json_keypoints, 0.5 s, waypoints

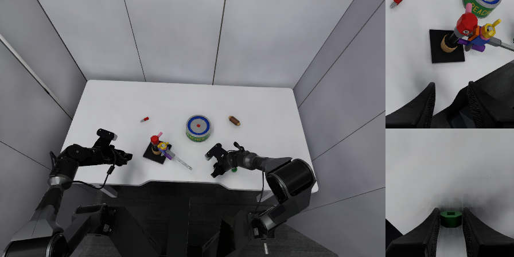R 235 -154 18, 18 19 -97, 73 -69 0, 25. L 215 230 178, 37 -44 -82, -40 -87 29, 36. Camera -89 -22 936, 50 -1 -87, 2 -100 2
{"right": {"points": [214.2, -177.3, 134.0, 219.1, -139.0, 18.2, 251.5, -169.6, 18.0]}, "left": {"points": [170.5, 282.5, 275.7, 203.5, 205.1, 185.6, 226.2, 254.0, 169.5]}}

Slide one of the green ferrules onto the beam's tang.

{"right": {"points": [199.1, -154.8, 179.8, 213.8, -123.0, 64.6, 228.9, -136.1, 64.7]}, "left": {"points": [170.5, 282.5, 275.7, 203.7, 205.5, 185.5, 226.0, 253.6, 169.7]}}
